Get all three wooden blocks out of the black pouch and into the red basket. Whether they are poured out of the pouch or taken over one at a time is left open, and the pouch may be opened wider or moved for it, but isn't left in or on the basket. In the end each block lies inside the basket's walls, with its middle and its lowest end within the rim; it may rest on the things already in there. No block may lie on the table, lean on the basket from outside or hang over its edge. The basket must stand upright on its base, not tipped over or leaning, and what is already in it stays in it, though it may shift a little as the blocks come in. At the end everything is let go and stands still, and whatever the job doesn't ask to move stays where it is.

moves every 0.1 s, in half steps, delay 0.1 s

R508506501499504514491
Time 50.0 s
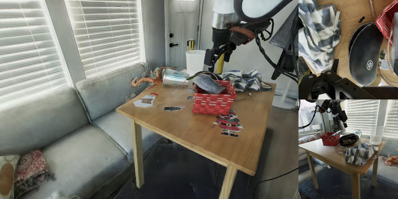C528 R568551406514594530417527451088e642464302

R516510503498510528491
R524516502497514540484
R534514498497514546491
R536514493499514548484
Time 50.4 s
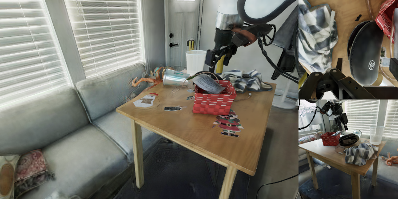C528 R569553408504596528412516456073e644464301

R535514487500512550492
R531516486500512550485
R529516484500512550491
R529518486500512550484
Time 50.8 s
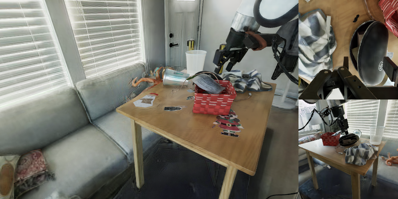C528 R574557409484595527407494464056e651466296

R527520486500512550491
R527522486502512550485
R525524486502512550491
R523524486501512548485
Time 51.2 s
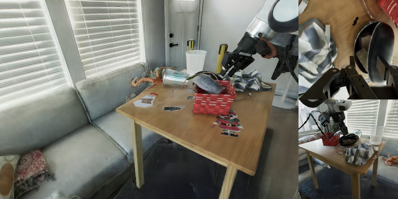C528 R579561409464589528408472472038e659468294

R519520487501510544491
R513514487501508538493
R505504488502504526500
R503500490502502522491
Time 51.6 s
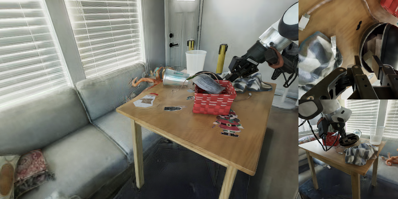C528 R583565409451581531413456478025e668470296

R501500492502502522491
R504502494502504524494
R506504494502504524500
R506504494504504522500
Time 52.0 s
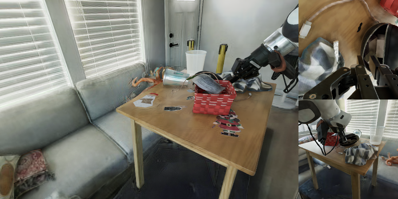C528 R584567409444576531417447481016e674473298

R502498494503502518500
R498494494503500512500
R496490494505498510500
R496490496505498508500
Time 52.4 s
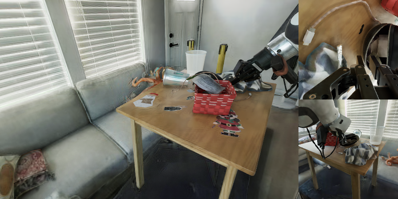C528 R585569408440573532420442483017e678474300

R496492496504498506500e510506495
R496492496502500506500e508506495
R498492498
R498494498
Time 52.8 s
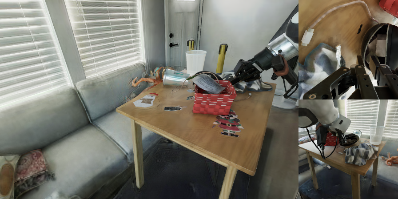C528 R585568408438572533422441482017e679475299

R498496498
hold
hold
hold
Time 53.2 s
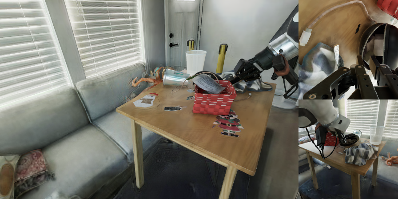C528 R584567408437571533422440482017e680476299

hold
R486510507500496498500
R475520514502494498500
R477520516
R479528520
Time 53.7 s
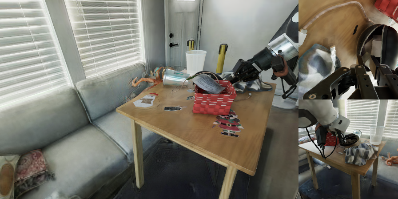C528 R583567408437570533423439480017e681476300

R484528525
R490522527
R490520527
R492520529
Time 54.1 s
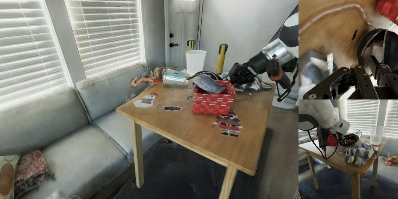C528 R579571408436570532424439479017e681475308

R490520529
R494516526
R494514525
R494514525
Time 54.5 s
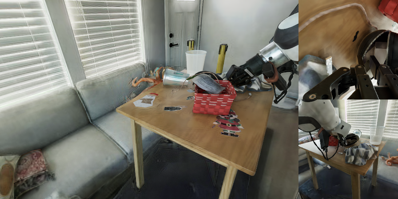C528 R577573409436570532423439479017e681475314

R494516526
R494516526
R496512524
R500508524e473486520
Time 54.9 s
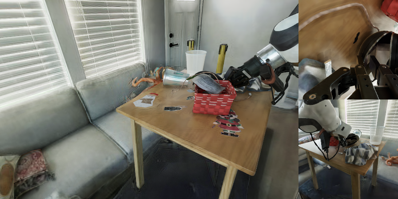C528 R576575409436570532423439479017e680474318

R502504522
R504502522
R499500520
R499500518
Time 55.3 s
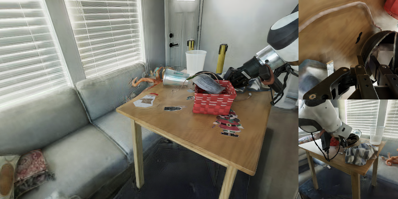C528 R576576410436570532423439479017e679474319

R499500514
R499502510
R498502504
hold
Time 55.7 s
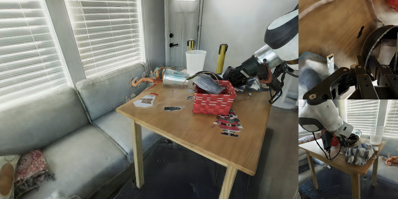C528 R576576412437571533422441479017e677473320

hold
R500498496
R500498496
hold
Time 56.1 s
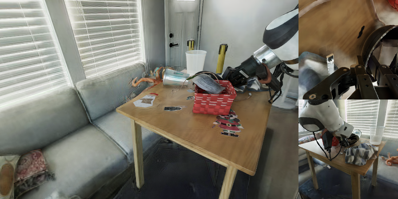C528 R576576412438571532422441479017e676473320

hold
hold
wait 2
R502498500500500502483
R502498500500500502483
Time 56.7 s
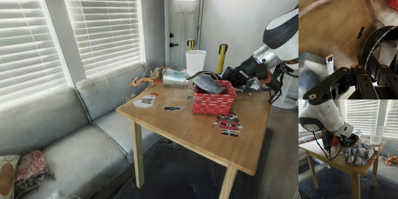C528 R576576412438571532422441479016e676473320

R502498500500500502486
R502498500500500502494
R502498500500500502494
R502498498500500502495
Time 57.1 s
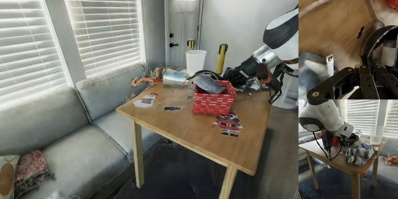C528 R576576412437571532422441479006e676473320

hold
hold
hold
hold
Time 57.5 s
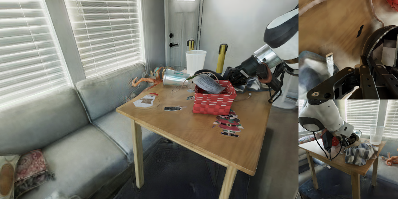C528 R576576413437570532423440479006e677473320

hold
hold
hold
hold
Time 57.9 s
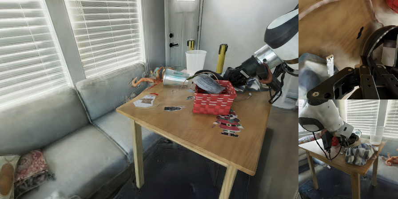C528 R576576412437571532423440479006e677473320

hold
R505472508498502500495
R509444515
R514408525496504500495
R516384533496504498495
R514374525494506498495
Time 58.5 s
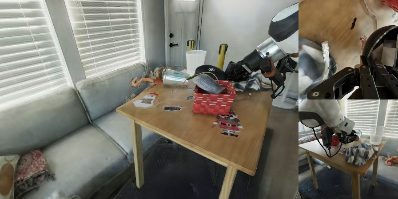C528 R578568414436570531423439479006e676472311

R509372513492506497495
R488386471484510497495
R471398434478516498495
R462430412476518496495
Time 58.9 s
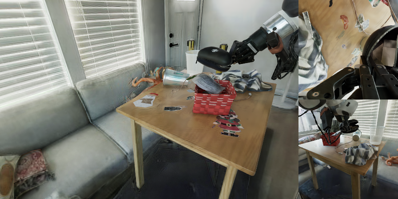C528 R579549414436571531423438483006e672473296

R461458405478516496495
R465478404478516496495
R477496427484514497495
R481508427484514495495
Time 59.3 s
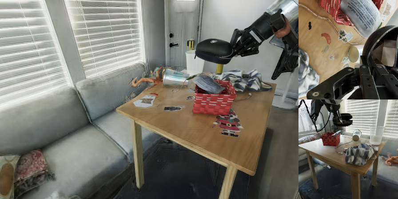C528 R573540403438573527423437493006e671476284

R478514421484514495495
R476516409482514495495
R481514427486512497495
R481518425486514497495e500534448
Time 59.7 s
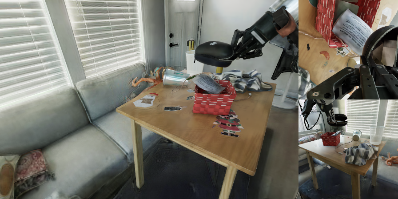C528 R568540390439576525422437501006e673481276

R480522421484514499495e502538446
R476526411482516499495
R481522429486514499495
R481522429486514499495
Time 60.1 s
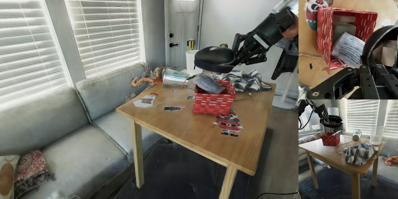C528 R565542379441577523422438508006e674486269

R481522431486514501495
R479520431486512501495
R479518435488510501495
R480516443488508501495
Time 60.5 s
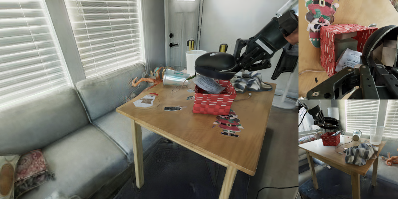C528 R563545370442579522422439513006e676491264

R480512449488508503495
R481512455490508503495e505520484
R483510461490508503495e501516484
R485510465490506501495
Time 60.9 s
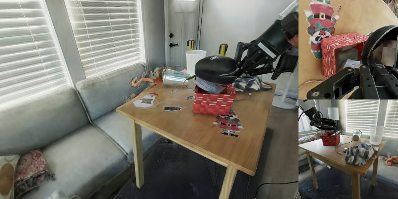C528 R561546365442579521422439516006e677494262

R488510469492506501495
R488508471492508501495
R488510473492508501495
R488508475492506501495
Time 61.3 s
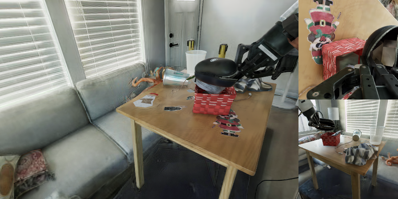C528 R560547362442579520423439518006e678496260

R490506479492504501495e495504492
R491506483492504501495e496502494
R491504485494504500495
R493504490494504500495
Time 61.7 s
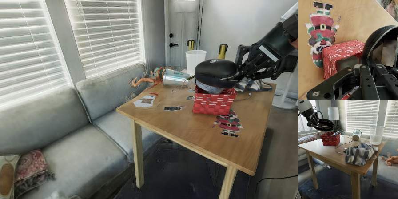C528 R559547360442579520423439519006e678497259

R495504490494504500495
R496504494496504498495
R498502496
hold
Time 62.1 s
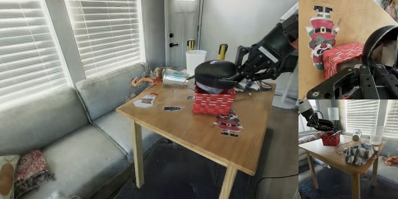C528 R559548359443580519423440521006e678497259

hold
hold
hold
hold
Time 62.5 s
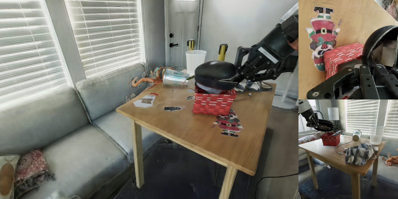C528 R559548359443580519423440522006e677497259

hold
hold
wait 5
R500500496487500511495
R499498490473500520495
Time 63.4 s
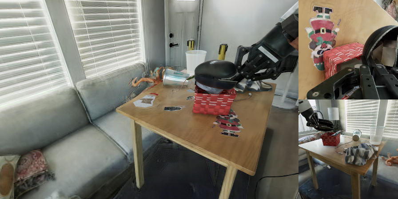C528 R559547359443580519423440522006e677497259

R499498488462500529495
R501500488458498533495
R499504488456496533495
R497508484454494533495e521474545
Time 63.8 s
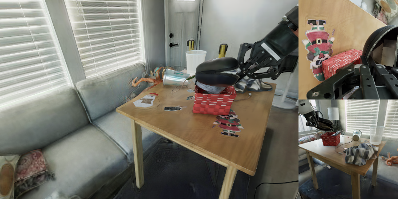C528 R559545358433574507432435535006e679496261

R497510484454494533495e517470545
R499510486454494533495
R504510496456496533495
R506510500454498533495
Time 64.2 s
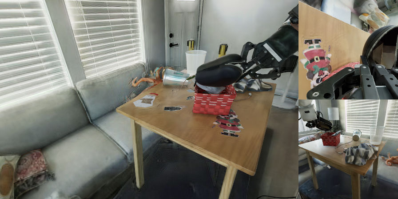C528 R559544356421561491444433549006e681493266

R508510503454498531495
R508512505452498529495e492450561
R511512507450498526495e485444565
R511512511450500524495
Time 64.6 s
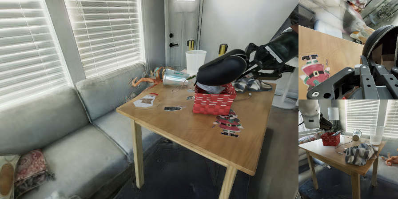C528 R561542357412543479455437563006e682489271

R516510521447500522495
R518506527447502522495
R516508527447500520495
R514510525447498518495
